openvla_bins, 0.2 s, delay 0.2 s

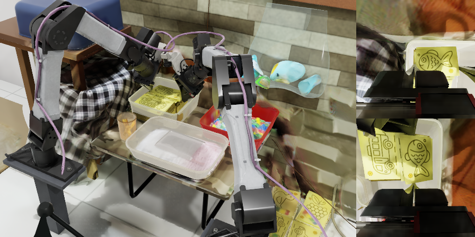R 19 -71 1316, -53 38 76, 48 -60 64, 0. L -96 -113 1361, 26 22 94, 90 30 -32, 0. Camera 721, 1 -83 -55

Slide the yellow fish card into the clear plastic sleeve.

127 125 124 128 131 131 0 128 121 127 118 143 120 0
